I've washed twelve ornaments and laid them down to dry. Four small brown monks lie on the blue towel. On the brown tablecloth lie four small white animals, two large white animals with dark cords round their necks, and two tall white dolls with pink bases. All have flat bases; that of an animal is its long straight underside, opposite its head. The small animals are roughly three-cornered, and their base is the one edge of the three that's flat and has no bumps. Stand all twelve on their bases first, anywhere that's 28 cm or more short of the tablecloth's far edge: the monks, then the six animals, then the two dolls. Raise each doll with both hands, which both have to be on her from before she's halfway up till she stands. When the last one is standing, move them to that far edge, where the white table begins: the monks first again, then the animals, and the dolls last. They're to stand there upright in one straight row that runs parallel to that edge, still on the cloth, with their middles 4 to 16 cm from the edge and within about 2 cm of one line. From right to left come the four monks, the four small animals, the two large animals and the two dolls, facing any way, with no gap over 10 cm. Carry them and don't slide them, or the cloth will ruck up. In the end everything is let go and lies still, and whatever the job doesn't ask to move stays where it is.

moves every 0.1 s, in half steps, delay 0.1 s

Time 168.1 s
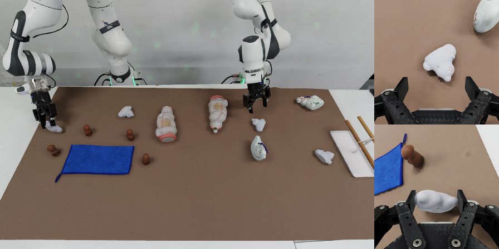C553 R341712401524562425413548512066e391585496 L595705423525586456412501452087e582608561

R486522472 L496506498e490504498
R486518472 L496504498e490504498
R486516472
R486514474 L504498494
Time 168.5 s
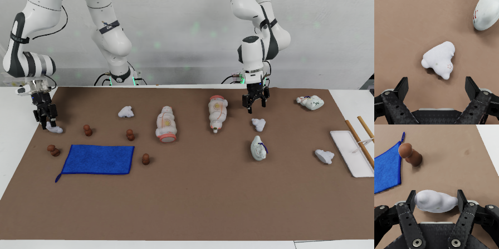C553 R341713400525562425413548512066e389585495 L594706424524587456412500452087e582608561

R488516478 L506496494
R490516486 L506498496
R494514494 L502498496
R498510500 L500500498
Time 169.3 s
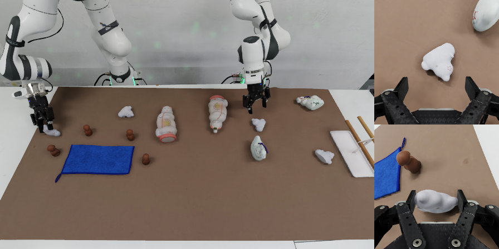C553 R339714396527560424414551509066e386587491 L595705423524587456412501453087e580608560

R504506508502500502519 L508524488
R504504508502500502519 L516546474
R504502508502500502519 L521562466
R504498508502500500514 L519576466
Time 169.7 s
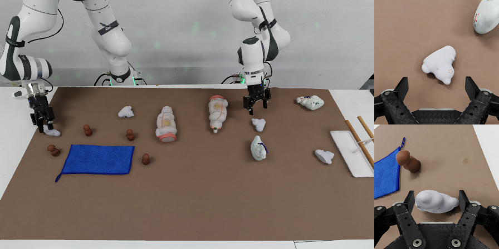C553 R339714397527560425414550510077e386587491 L596707421526585455412502452087e579607557

R502472508 L508574474504502508500
R500448508 L498566480504502510500
R500418512 L488550484504502510500e508454402
R504390518 L484538488502502508500e505470426
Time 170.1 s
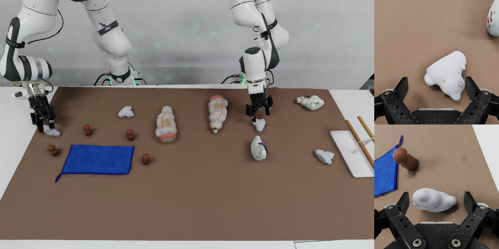C553 R339715397526561425414550510085e386587491 L601715418527586456413502452087e575600542

R508392520502500500500 L484524490500502506500
R530388527506508500500 L484514492
R551394537512514500500 L486508494
R569398545518516500500 L486504496
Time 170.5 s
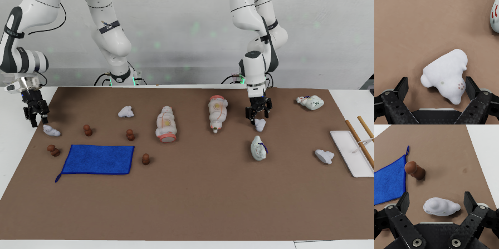C553 R337703397525561425414550513085e392584498 L601719417526586457413502452087e575598536

R587408551522522500500 L486504496
R599420554524528502500 L486504496
R593438552520526502500 L488506498
R597450554520528504500 L490506500502502504460
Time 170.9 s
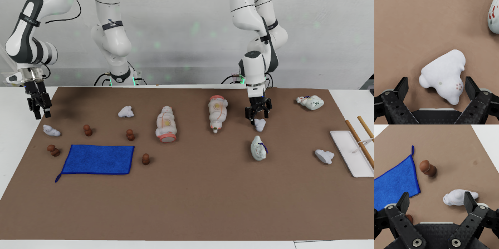C553 R346694400517570430417548528085e405582510 L600719416525586456412501452087e575598535

R597458556520530504500 L494504500502502502460e496502496
R583464551518528504500 L498502500500500502460e492506502
R587466553518530506500 L500500500500500500460
R587468555518534508500 L504498500500500498460
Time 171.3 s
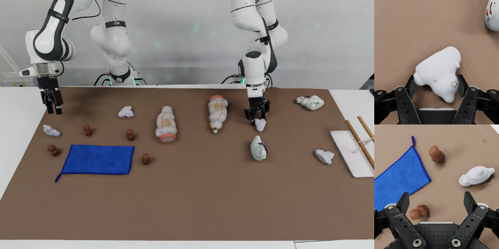C553 R360691403508577437422544544085e419584521 L598720416523587456412499453066e576597534

R575470553516532508500e618562606 L504498500500500498460
R571474557514534512500e630578606 L504500500500500498460
R567476561514536512500 L504500500
R557478559512536514500 L504500502e484512510
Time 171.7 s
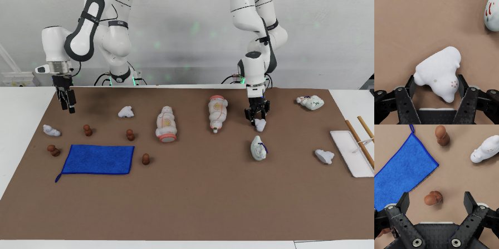C553 R374689406500584445429539559085e433590530 L598720416523587456412499453066e575597533

R557478563514538514500 L504488502504502502490e496510522
R557478563514540516500 L504478504506504504490
R547476561512538516500 L504472504506504506490
R547476561512540520500 L500462504508506514490
